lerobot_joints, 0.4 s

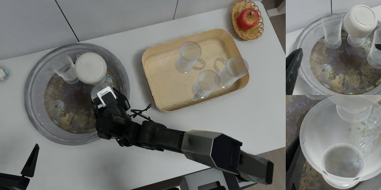R joints 61 130 -106 9 -35 25, 371 108 123, 82 30 -48, 31 -95 -7, 70. L joints 20 64 -73 32 -42 16, 256 305 316, 86 -40 -31, -42 -91 1, 91. Camera 166 31 839, 24 -7 -97, -27 -96 0
{"right_j1.pos": 60.6, "right_j2.pos": 130.3, "right_j3.pos": -105.6, "right_j4.pos": 8.6, "right_j5.pos": -35.0, "right_j6.pos": 24.9, "right_grip.pos": 76, "left_j1.pos": 20.5, "left_j2.pos": 63.7, "left_j3.pos": -73.1, "left_j4.pos": 31.9, "left_j5.pos": -42.2, "left_j6.pos": 16.4, "left_grip.pos": 100}

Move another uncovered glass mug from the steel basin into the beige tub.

{"right_j1.pos": 60.8, "right_j2.pos": 128.7, "right_j3.pos": -106.3, "right_j4.pos": 7.6, "right_j5.pos": -35.8, "right_j6.pos": 25.0, "right_grip.pos": 31, "left_j1.pos": 20.5, "left_j2.pos": 63.7, "left_j3.pos": -73.1, "left_j4.pos": 31.9, "left_j5.pos": -42.2, "left_j6.pos": 16.4, "left_grip.pos": 100}
